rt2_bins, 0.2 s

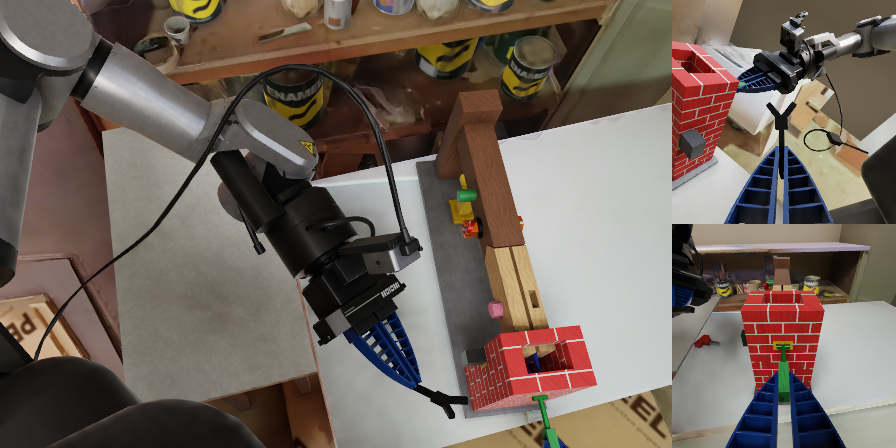R 323 -183 135, 62 74 -26, 77 -64 0, 9. L 269 -14 171, -20 -97 -16, -86 10 51, 5. Camera 152 -21 775, 29 28 -91, 69 -72 0

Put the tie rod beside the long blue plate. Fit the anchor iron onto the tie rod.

0 129 129 128 128 128 128 255 128 128 128 128 128 128 255
